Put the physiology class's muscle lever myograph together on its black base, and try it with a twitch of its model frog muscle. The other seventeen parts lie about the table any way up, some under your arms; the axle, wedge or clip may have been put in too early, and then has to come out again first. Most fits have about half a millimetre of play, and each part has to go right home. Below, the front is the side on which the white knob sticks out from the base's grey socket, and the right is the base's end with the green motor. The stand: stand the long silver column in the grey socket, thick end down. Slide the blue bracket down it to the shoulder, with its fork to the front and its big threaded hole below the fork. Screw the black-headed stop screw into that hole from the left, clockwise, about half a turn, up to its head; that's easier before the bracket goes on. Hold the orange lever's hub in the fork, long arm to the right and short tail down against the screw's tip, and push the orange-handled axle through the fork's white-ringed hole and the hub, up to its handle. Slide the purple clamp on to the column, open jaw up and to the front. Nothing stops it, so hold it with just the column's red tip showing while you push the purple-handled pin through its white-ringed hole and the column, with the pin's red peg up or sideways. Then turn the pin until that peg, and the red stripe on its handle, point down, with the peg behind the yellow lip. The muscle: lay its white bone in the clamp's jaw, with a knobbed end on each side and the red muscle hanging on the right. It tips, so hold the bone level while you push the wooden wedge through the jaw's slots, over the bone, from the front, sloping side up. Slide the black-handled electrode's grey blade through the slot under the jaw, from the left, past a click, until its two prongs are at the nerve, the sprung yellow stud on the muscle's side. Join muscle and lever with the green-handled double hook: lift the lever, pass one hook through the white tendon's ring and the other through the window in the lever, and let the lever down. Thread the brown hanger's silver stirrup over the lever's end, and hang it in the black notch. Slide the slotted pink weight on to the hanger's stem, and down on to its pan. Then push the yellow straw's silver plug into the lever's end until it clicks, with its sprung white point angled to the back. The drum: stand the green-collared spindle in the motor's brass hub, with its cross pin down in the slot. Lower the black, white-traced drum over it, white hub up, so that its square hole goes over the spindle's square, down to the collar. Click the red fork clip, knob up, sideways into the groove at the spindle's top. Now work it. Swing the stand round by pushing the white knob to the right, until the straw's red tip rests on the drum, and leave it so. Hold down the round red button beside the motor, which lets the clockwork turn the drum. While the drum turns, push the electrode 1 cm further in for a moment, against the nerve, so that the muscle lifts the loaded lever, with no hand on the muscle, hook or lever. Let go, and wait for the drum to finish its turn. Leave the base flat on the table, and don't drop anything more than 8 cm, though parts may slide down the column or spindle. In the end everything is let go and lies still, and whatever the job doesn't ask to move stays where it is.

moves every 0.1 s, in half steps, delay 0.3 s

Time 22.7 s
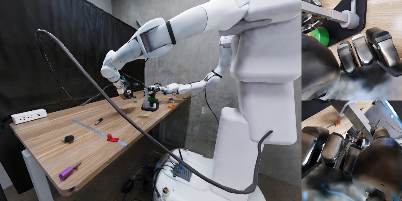C515 R493541464459527413590500457027e632516492 L474537453587518546471594518095e505473355

R508494514
R507494512
R506496506
R503498501
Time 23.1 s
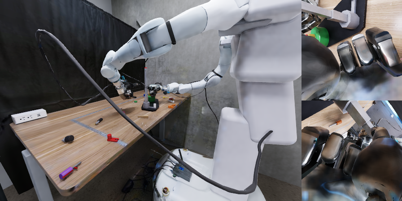C515 R494540467459527413590500457027e634516493 L474537453587518546471594518095e505473355

hold
hold
R499488526510500494500 L477502521501490509500
R497478553523500488500 L457504542501482521500
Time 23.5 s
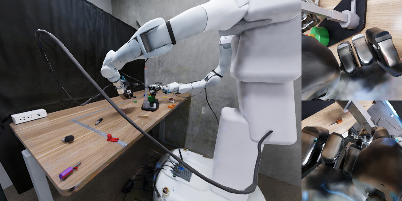C515 R494540468459527413590500457027e634515495 L474537453587518546471594518095e505473355

R494470560524502490500 L462500542501484518500
R493468558525502492500 L463496539500484516500
R497476560528500488500 L450500542501478521500
R494476552523500491500 L461498533500484516500
R492476554523500491540 L462498525499482514460
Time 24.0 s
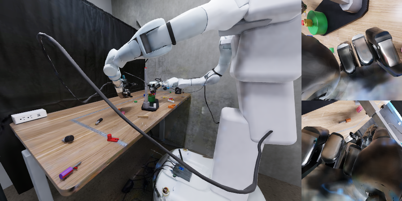C515 R494537478462543418590499457027e636511501 L464538460578529556457589513095e505474355

R495486561528500485540 L444498524500476519460
R494484555523502491540 L459496520502482515476
R492482554524500493529 L460496515501482513495
R497494560528500485517 L444498508499476517500
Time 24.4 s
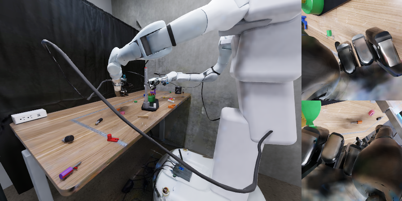C515 R493535490467561428590498457063e635506508 L453538466563540567444582504052e506475356

R492488554523500491505 L456496505498482513500
R492488549523500491500 L458496500498482513500
R496502559528500485500 L445500494498474515500
R494496552522500489500 L458500492500480512500
